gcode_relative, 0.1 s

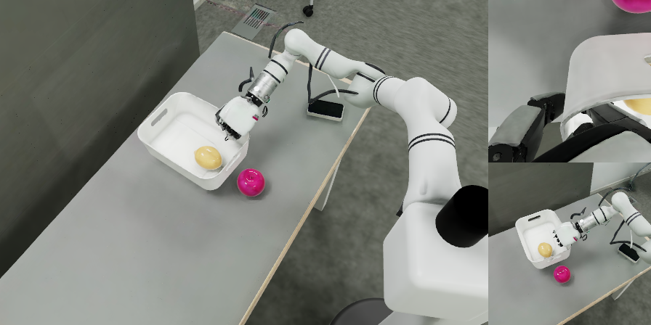R 444 81 98, 48 -2 -88, 8 100 2, 3, tips 32 57 146, 30 86 151, 9 70 85, -9 71 80, -29 73 76. Camera -12 687 1143, 30 -43 -85, -83 -56 0

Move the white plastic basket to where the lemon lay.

G91 G1 X-4.0 Y12.2 Z5.8 A-0.1 B0.1 C-2.2 S0.0
